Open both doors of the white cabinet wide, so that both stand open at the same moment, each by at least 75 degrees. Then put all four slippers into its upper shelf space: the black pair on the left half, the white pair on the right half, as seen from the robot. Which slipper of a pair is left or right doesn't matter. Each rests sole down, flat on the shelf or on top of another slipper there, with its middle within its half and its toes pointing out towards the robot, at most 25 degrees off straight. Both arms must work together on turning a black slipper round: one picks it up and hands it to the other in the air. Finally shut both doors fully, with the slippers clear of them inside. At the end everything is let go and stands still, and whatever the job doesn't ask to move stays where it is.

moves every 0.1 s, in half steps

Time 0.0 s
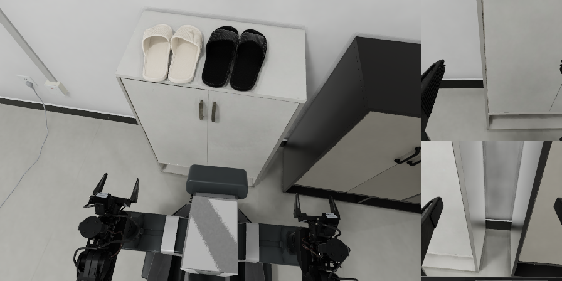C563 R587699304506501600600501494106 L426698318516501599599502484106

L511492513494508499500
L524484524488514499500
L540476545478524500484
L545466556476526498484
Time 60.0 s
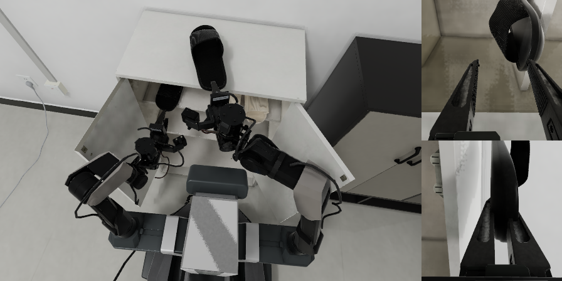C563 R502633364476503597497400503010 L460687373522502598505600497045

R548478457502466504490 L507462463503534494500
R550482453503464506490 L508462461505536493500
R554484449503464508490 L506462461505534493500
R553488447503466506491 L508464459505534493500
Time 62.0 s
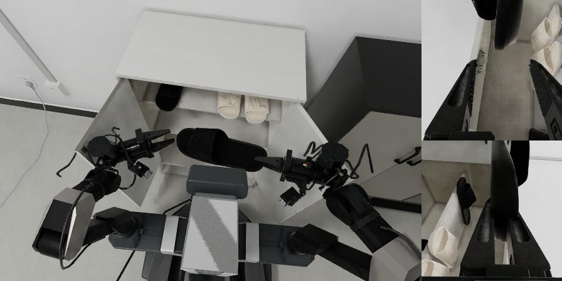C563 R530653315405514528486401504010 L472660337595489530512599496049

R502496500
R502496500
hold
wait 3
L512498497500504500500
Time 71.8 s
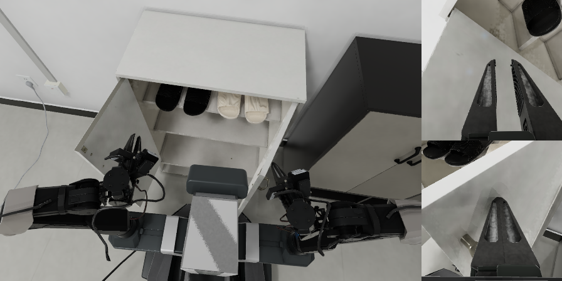C563 R541657315471518594596504528000 L443659336505508600566575491015

R409512563501512490500 L433442474498520460494
R420512574502508496500 L432448478497520462494
R427514581503504494500 L430448480495518462500
R438512586504502496500 L432454480495518462500
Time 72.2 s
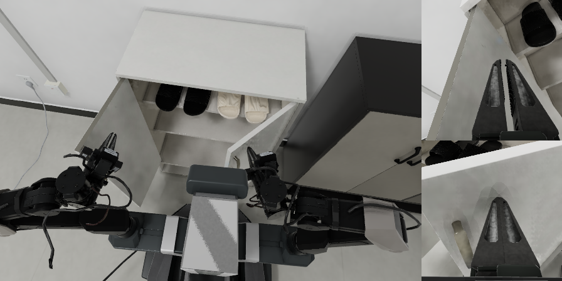C563 R526658328473516595596502527000 L431649332521507598580556479006

R448512589506500497500 L432456480495518462500
R460510588506502499500 L428466482493516465494
R468510587506504499500 L432470482491520465494
R475510583506504497500 L443480487489526467500
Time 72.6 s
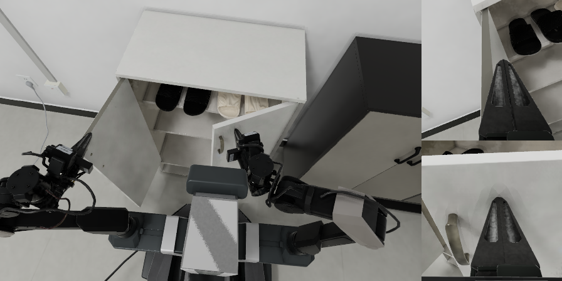C563 R518658343473511596596501527000 L418643328534507594588534465000

R479510578504506498500 L445486493489526469500
R486510572504506498500 L454496502489530473500
R490508567504506498500 L459504508490532475500
R496510561504506500500 L467514513488536479500
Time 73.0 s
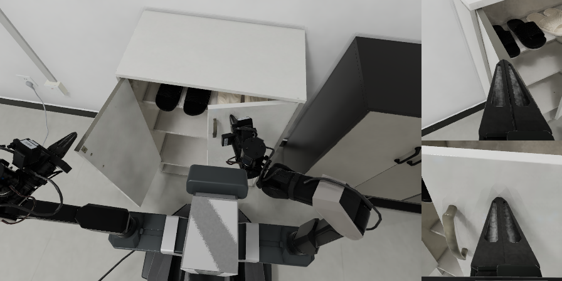C563 R516658356476508597597501524000 L410643328553506585583515447000

R495508555504506500500 L473520516486536479500
R498508546504506498500 L482526520486536483500
R498506542 L488532519485536485500
R499506534502504500500 L494540521485538487500
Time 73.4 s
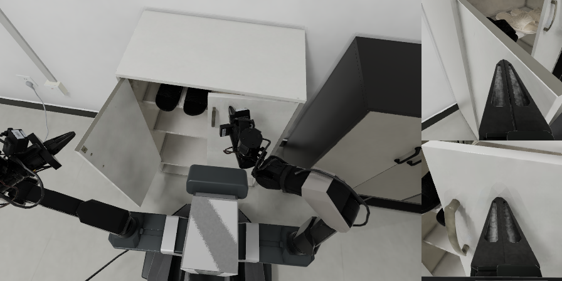C563 R516659363479506598598501521000 L407648332572507569569500428000

R501504530 L498542522485538489500
R500506520 L500540522485534491500
R501504516 L502534520487530493500
R499502510 L503528514492522497500
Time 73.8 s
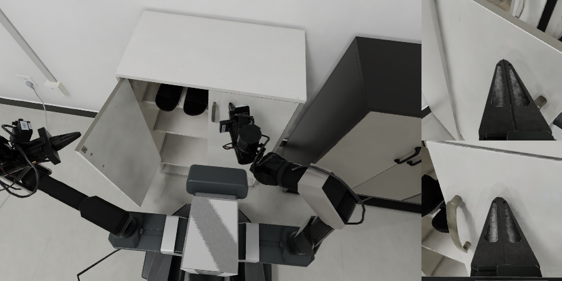C563 R516659367480505598598501520000 L407655335585509551552490415000

R499502506 L503522512494518497500
R502502482 L503512508496510498500
R504502459 L502504504
R512500435500496498514
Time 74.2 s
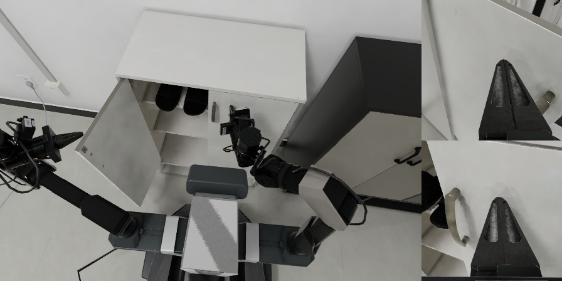C563 R517660363480506598598500520001 L407657336588509546547488413000

R519490418502494500513
R527488423502494500534
R528488433502494502526
R525492449502496502528
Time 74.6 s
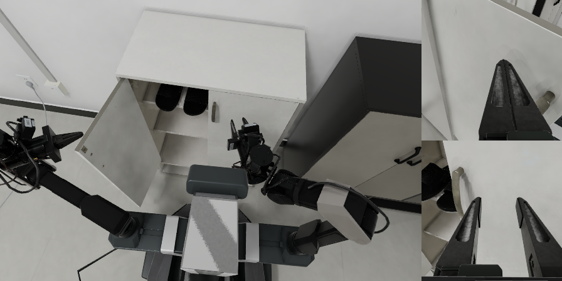C563 R522659350478505597598500522038 L407657336588509546547487413000

R520494460500496500515
R510496477500496500508
R505496489
hold
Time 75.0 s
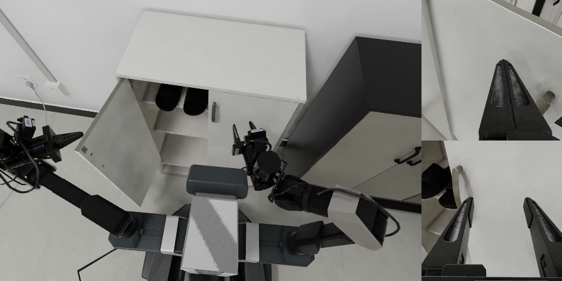C563 R524658347477504597597501523049 L407657336588509546547487413000

R498504498
R498504498
R498504498
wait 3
L511500493500494502500
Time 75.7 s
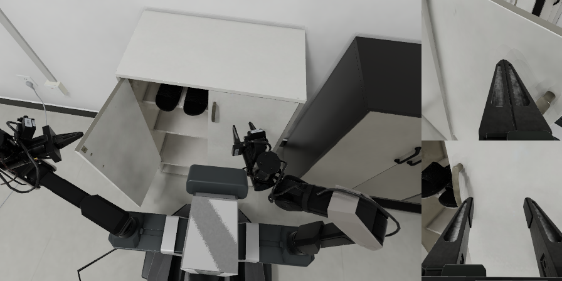C563 R524658346477505597597501523049 L407657336588509546547487413000

L523502486501490506500
L536502479503480510500
L542500476505474512500
L554502471505466512500
